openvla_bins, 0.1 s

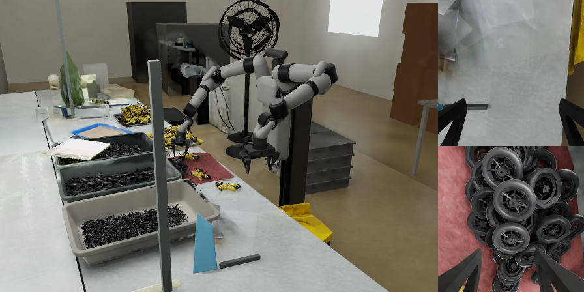R -212 51 2080, -9 98 18, -100 -9 -5, 51. L 151 88 1466, 0 93 36, 94 -12 31, 89. Camera 829, 0 -94 -34

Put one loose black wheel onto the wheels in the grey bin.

128 132 128 128 128 128 150 128 128 128 128 128 128 253
